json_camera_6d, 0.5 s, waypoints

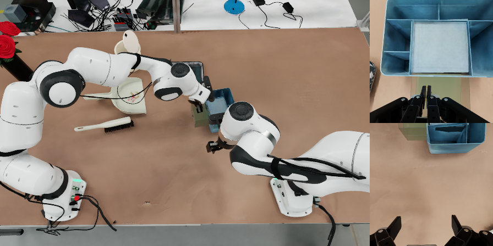R 163 113 997, 1 41 91, 98 -19 8, 88. L 79 -81 1196, 27 34 90, 20 89 -40, 7. Camera 1141, 0 -41 -91
{"right": {"position": [0.163, 0.113, 0.997], "rotation": [-0.203, -0.891, 0.406, 0.979, -0.188, 0.078], "gripper": 0.088}, "left": {"position": [0.079, -0.081, 1.196], "rotation": [0.942, -0.291, -0.169, 0.204, 0.893, -0.401], "gripper": 0.007}}

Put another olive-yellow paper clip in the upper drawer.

{"right": {"position": [0.164, 0.114, 0.998], "rotation": [-0.199, -0.892, 0.406, 0.980, -0.184, 0.074], "gripper": 0.089}, "left": {"position": [0.083, -0.086, 1.186], "rotation": [0.934, -0.297, -0.200, 0.194, 0.890, -0.412], "gripper": 0.024}}
